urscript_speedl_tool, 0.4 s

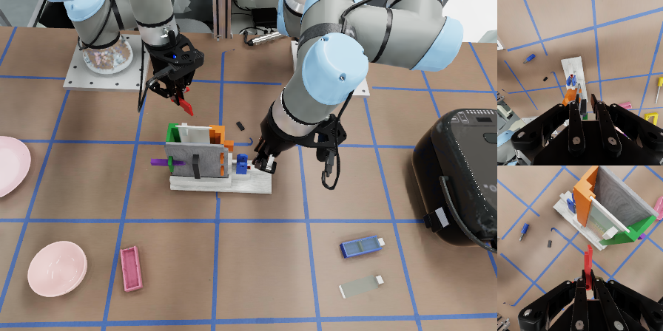R -136 646 533, 8 99 -12, -74 -2 -67, 12. L 60 580 335, -22 97 12, -19 8 -98, 28. Camera 823, 6 88 47, 100 -7 0

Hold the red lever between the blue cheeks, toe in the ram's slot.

speedl(in_tool([0.230, 0.096, -0.051, 0.16, 0.53, -0.25]), a=5) # right
rq_move(255) # right
speedl(in_tool([-0.030, 0.187, -0.070, 0.12, -0.72, 0.44]), a=5) # left
rq_move(172) # left
